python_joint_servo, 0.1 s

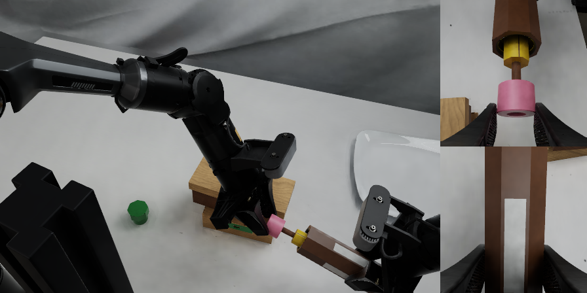R joints 1 78 -35 34 53 -101, 199 -193 115, 6 45 -89, 99 -14 -1, 42. L joints -34 107 -70 -43 52 80, 220 -47 134, -16 -55 -82, -99 13 11, 29. Camera -100 -86 616, 66 23 -72, 32 -95 0
right.servo_j([0.017, 1.365, -0.603, 0.596, 0.925, -1.770])
right.gripper.move(0.042)
left.servo_j([-0.591, 1.866, -1.221, -0.746, 0.906, 1.393])
left.gripper.move(0.029)

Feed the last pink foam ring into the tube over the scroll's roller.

right.gripper.move(0.031)
left.servo_j([-0.626, 1.887, -1.269, -0.726, 0.907, 1.326])
left.gripper.move(0.019)
